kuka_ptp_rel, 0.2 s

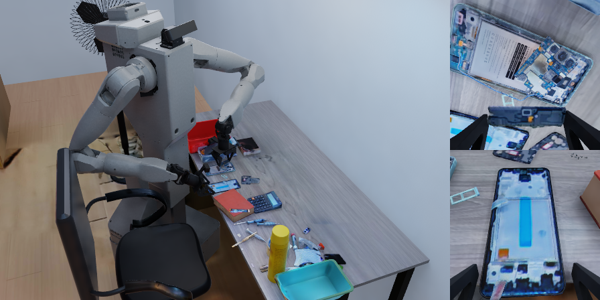R joints 30 -26 25 119 5 -26 20, 295 -19 14, 48 63 -61, 79 -61 0, 85. L joints 45 57 -92 -130 -52 -26 76, 270 136 69, 0 2 -100, 26 96 2, 68. Camera 1248 -1262 1309, -47 68 -56, 82 57 0

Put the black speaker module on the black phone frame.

R: PTP_REL {A1 0.40, A2 -0.40, A3 -0.43, A4 1.02, A5 -0.20, A6 -0.54, A7 0.14}
R: GRIP(85.7)
L: GRIP(59.8)
